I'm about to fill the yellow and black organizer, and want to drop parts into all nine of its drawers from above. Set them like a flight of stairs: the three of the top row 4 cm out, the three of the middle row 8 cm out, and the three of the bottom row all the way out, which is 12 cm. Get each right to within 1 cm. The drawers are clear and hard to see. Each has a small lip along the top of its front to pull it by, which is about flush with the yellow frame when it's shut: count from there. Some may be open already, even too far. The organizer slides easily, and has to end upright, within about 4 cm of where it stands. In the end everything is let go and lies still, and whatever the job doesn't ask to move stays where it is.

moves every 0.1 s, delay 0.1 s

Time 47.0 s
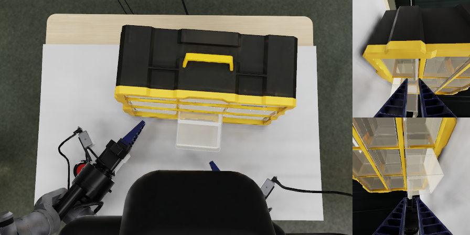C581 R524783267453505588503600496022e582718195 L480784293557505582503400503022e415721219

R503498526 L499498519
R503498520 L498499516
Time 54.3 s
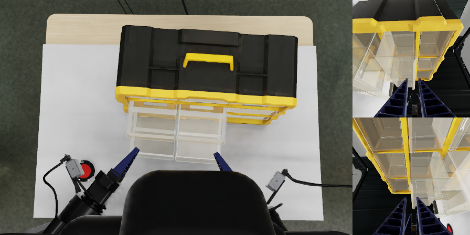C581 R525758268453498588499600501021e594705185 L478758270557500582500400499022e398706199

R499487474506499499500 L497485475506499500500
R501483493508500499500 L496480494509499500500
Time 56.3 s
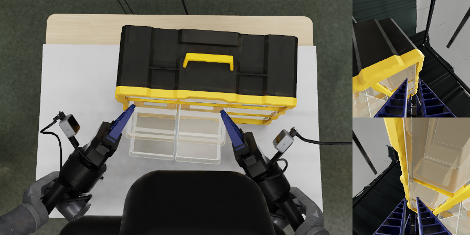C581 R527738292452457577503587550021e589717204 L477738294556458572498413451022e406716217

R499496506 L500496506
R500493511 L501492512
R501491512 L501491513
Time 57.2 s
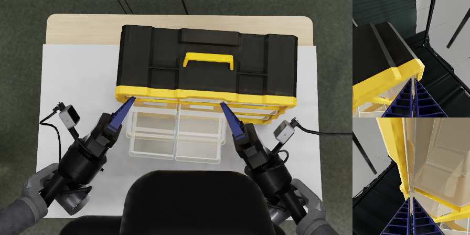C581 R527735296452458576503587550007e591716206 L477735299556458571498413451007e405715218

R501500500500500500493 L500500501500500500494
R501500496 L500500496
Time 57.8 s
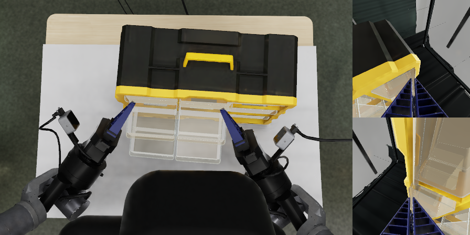C581 R526735291451458576503587550007e591715203 L477735294556458571498413450007e404714216

R500500486 L499500484
R500500493 L499500492
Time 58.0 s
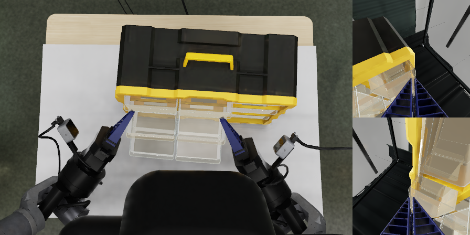C581 R526735287451458576503587550007e591715200 L477735291556458571498413450007e404714213

R501500497 L499500496
hold
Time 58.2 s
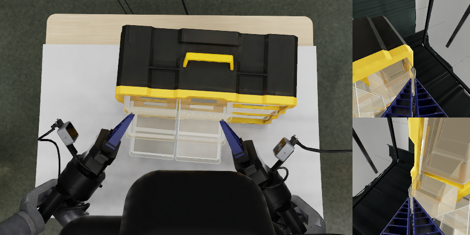C581 R526735286452458576503587550007e591714200 L477735290556458571498413450007e404714213

hold
hold
hold
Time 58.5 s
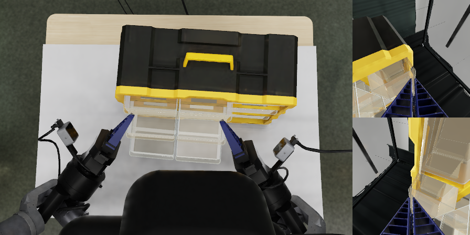C581 R526735286451458576503587550007e591714200 L477735289556458571498413451007e403714212

R501500499500500501515 L500500499500500500516
R501500498500500501515 L500500499500500500516
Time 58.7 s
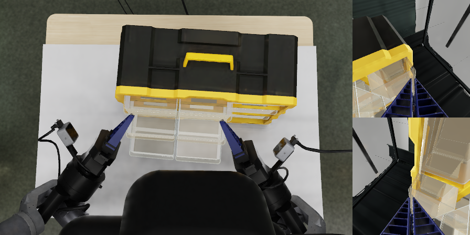C581 R526735286452457576502587550008e591714200 L477735289556458571498413451008e403713212

R500503493500500500512 L500501497500500500512
R499507489 L500502496
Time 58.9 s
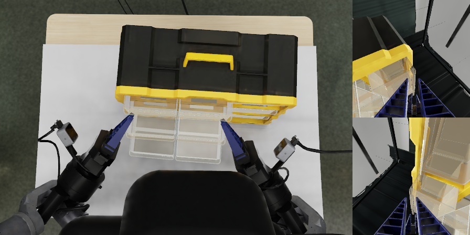C581 R527735286452457576502587550020e591714199 L477735289556458571498413451021e403713212

R503510487498500500500 L501506491
R508511488496500500500 L501508487
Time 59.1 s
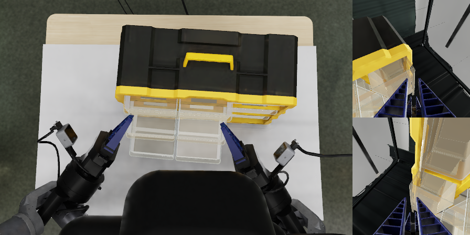C581 R527737284452457577502587550021e591714198 L476735288556458571498413450022e404713212

R520518493491500499500 L498507487498500500500
R529524498487500499500 L495504488496499499500
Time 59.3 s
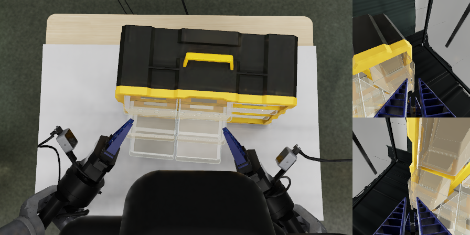C581 R529739282452461578502589546021e592713197 L476737285556458572498413451022e404714210

R531532503486500499500 L489501487494497499500e494492479
R530538506485500498500 L486500485492497499500
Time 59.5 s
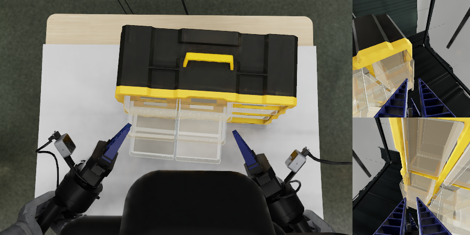C581 R536745282452469582502593536021e595710196 L474737283555460574498411454022e403712208

R527544509484500498500 L483498486491496499500
R525545509485500498500 L483497488491496498500
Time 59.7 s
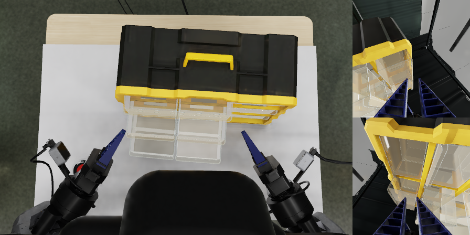C581 R542753283452479585503597525021e597710198 L471737280552464577498409459022e400709203

R521547509485500498500 L487497492493497498500
R519549510485501498500 L490497496494497499500
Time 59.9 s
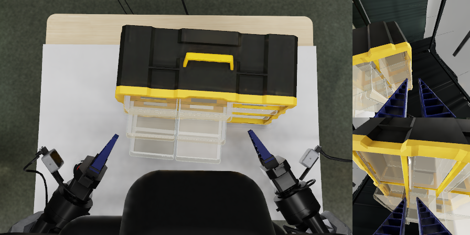C581 R547763285452490587504599514021e597710200 L468737277550469581498406465022e398706199

R515545510487501499500 L494497499496498500500
R512541509488500499500 L497497501
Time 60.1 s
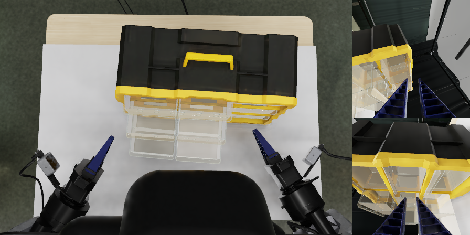C581 R551773287452499588505600504021e597711203 L466736277548472583498405469022e396704197

R508528509491500499500 L499499502
R504516509495500499500
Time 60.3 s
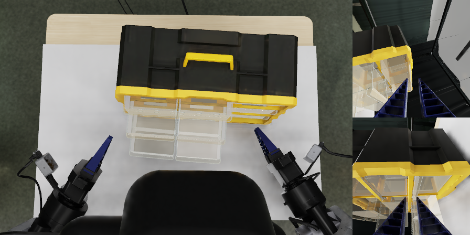C581 R553780289453507588505600495021e596713206 L465736277548472583498405469022e396703197

R500507505
R499503501
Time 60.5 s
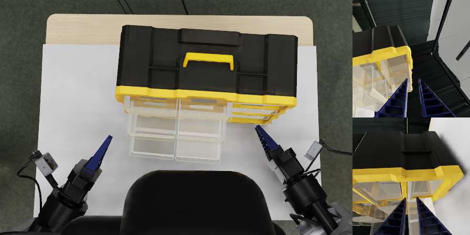C581 R554783290453509588506600493021e595714208 L465736277548472583498405469022e396703197

hold
hold
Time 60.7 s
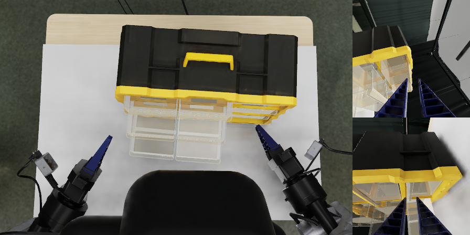C581 R554783290453510588506600492021e595714208 L465736277548472583498405469022e396703197

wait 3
R500499506
R501499512
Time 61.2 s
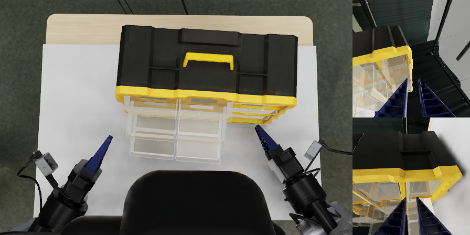C581 R554783291453510588506600492021e595714209 L465736277548472583498405469022e396703197

R502500513
R503500511
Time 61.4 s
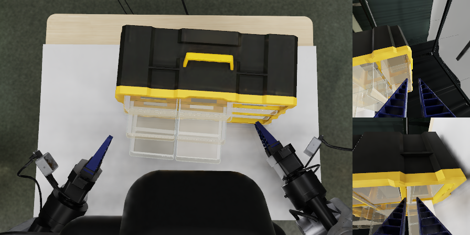C581 R554783293452509587506600492021e595714210 L465736277548472583498405469022e396703197

R501500506500500500478
R501500503500500500478
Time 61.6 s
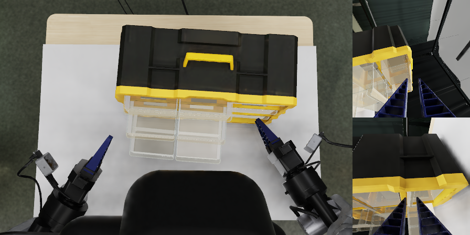C581 R554783295452510587506600492015e595714211 L465736277548472583498405469022e396703197

R501499501500500500490
R501499501500500500490
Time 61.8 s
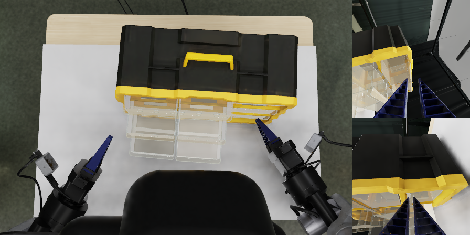C581 R554783295452510587506599492010e595714211 L465736277548472583498405469022e396703197

R501499501500501500490
R500499493
R500499485
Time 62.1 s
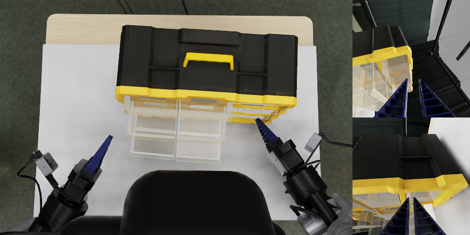C581 R554783295453510587506599492010e595714211 L465736277548472583498405469022e396703197

R499499466
R499499452
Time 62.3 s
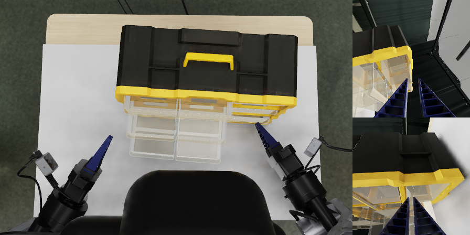C581 R554783290453510588506599492010e595714208 L465736277548472583498405469022e396703197

R498499445
R498499446
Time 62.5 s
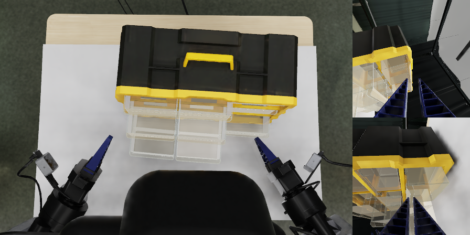C581 R553783280453510588506599492010e595712202 L465736277548472583498405469022e396703197

R499499461
R499499475
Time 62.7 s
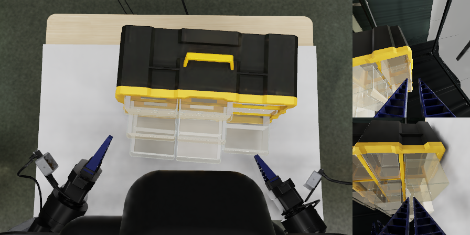C581 R553783270453510587506599492010e595711197 L465736277548472583498405469022e396703197

R500499489
R500499496
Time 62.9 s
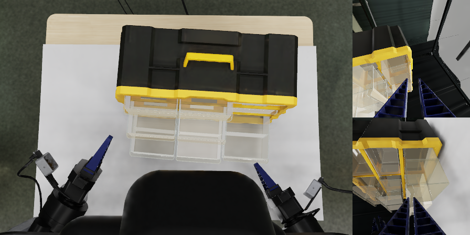C581 R553783266453510588506599492010e594711195 L465736277548472583498405469022e396703197

hold
hold
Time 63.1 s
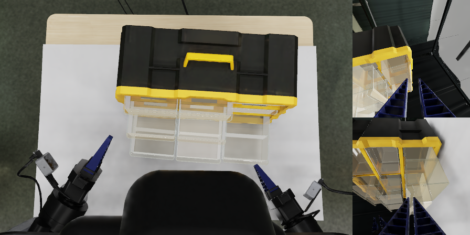C581 R553783265453510588506599492010e594711195 L465736277548472583498405469022e396703197

R500499499501500500514
R501499499500500500513
R500500493500500500509
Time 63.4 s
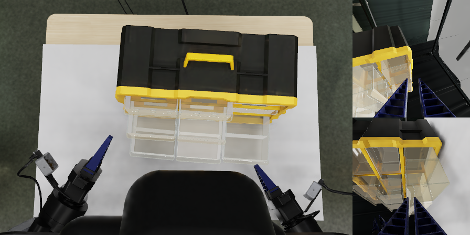C581 R553783265453510588506600492016e594711195 L465736277548472583498405469022e396703197

R500501487
R499496486
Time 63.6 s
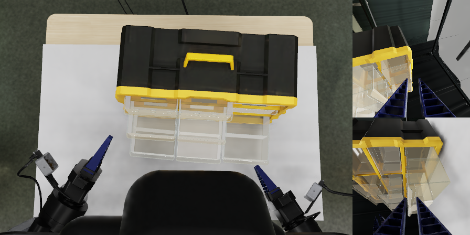C581 R553782264453509588506600493021e594710194 L465736277548472583498405469022e396703197

R499491489
R500477506501499501500
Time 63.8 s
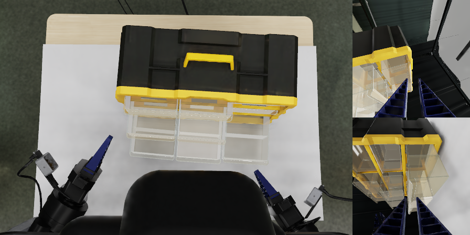C581 R553781261453510588506600492021e595709192 L465736277548472583498405469022e396703197

R501467522502500502500
R502462539504500503500
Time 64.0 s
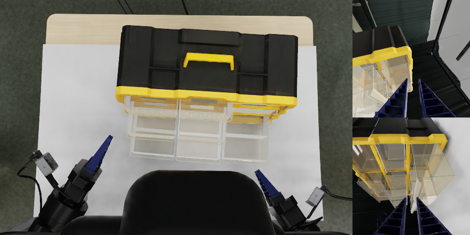C581 R553776263452509588505600493021e598706191 L465736277548472583498405469022e396703197

R501463547504500503500
R502468551504500502500
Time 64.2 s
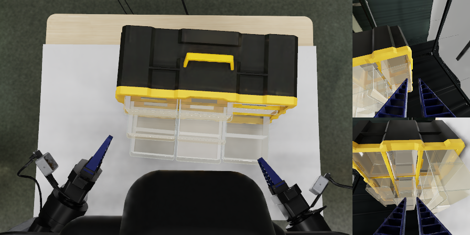C581 R553769271453506588503600495021e602702192 L465736277548472583498405469022e396703197

R500473549504500503500
R500482536503500502500
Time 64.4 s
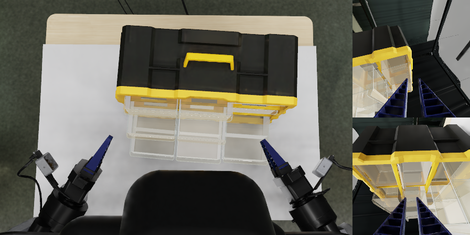C581 R554763281453503588501600498021e605701195 L465736277548472583498405469022e396703197

R500490523
R501497510
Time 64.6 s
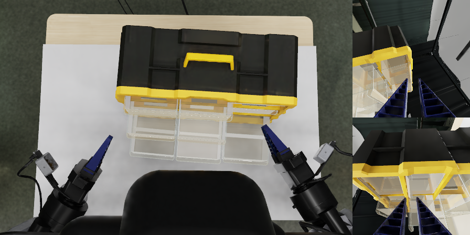C581 R554759288453500588500600500021e606701198 L465736277548472583498405469022e396703197

R501499504
hold
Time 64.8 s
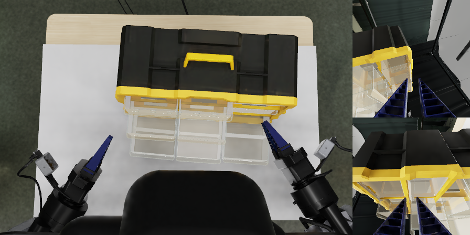C581 R554759290453500588500600500021e606701199 L465736277548472583498405469022e396703197

hold
R501501507
R502501513
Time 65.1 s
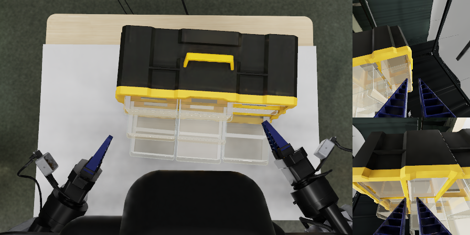C581 R554759290453500588500600500021e606701199 L465736277548472583498405469022e396703197

R502500514
R502501513
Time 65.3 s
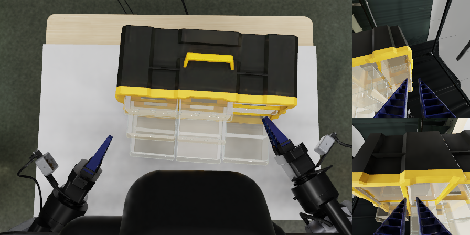C581 R554759293452500588500600500021e606702201 L465736277548472583498405469022e396703197

R501501507500500500478
R501501503500500500478
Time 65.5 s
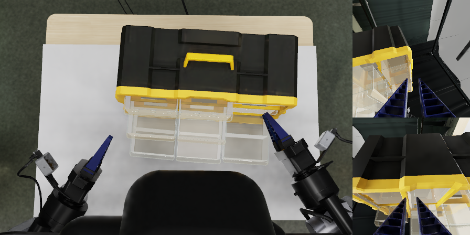C581 R555759295452500588500600500016e606702202 L465736277548472583498405469022e396703197

R500500500500500500489
R500500500500500500489
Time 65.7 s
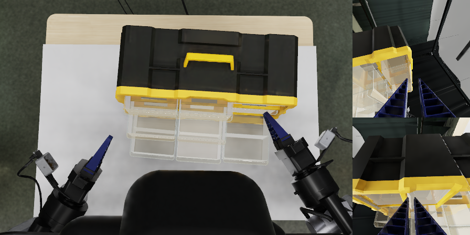C581 R555759295452500588500600500011e606702202 L465736277548472583498405469022e396703197

R500500500500500500489
R500500495
R500500490
R499500477
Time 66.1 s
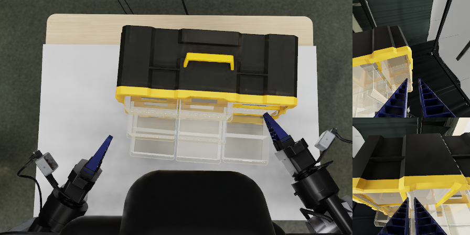C581 R555759294452500588500600500011e606702201 L465736277548472583498405469022e396703197

R499500467
R498500463
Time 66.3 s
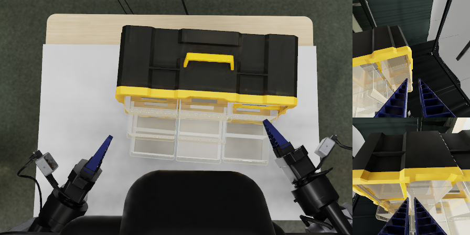C581 R554759289452500588500600500011e606701198 L465736277548472583498405469022e396703197

R498500463
R499500473
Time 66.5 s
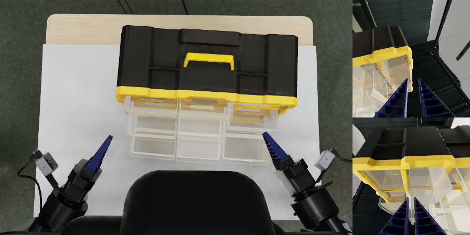C581 R554759281452500588500600500011e606700195 L465736277548472583498405469022e396703197

R499500483
R500500492
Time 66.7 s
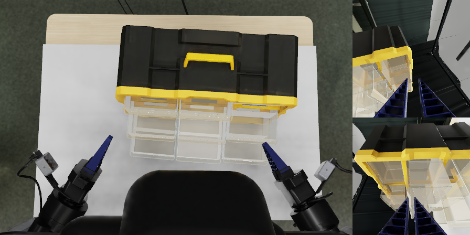C581 R554759276452500588500600500011e605699192 L465736277548472583498405469022e396703197

R500500497
hold
